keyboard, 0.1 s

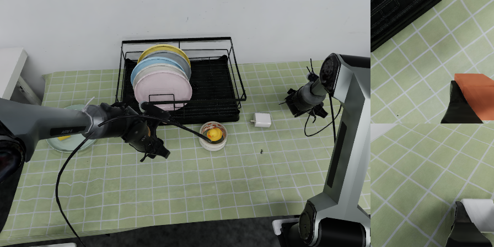R 457 680 513, 57 64 51, 66 0 -75, 34. L -89 615 297, 11 98 19, 85 1 -53, 31. Camera 702, 1 85 53, 100 -1 0

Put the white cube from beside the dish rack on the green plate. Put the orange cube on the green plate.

R> a1 r3 x34 L> a23 r3 w13 q4 x31
